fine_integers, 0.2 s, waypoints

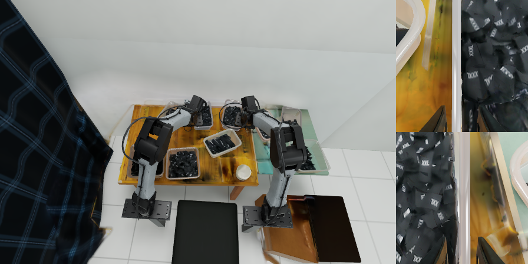R 463 -174 52, 47 1 -88, -18 -98 -11, 26. L 456 92 48, 48 -4 -88, 11 -99 10, 27. Camera -163 42 969, 52 2 -86, 6 -100 1
46252,-17356,5244,-29717,3130,-7359,2602,45607,9160,4842,29677,2075,7541,2671

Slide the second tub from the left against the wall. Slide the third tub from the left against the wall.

46189,-17368,5315,-29727,3331,-7366,0,45616,9225,4828,29669,2005,7476,0
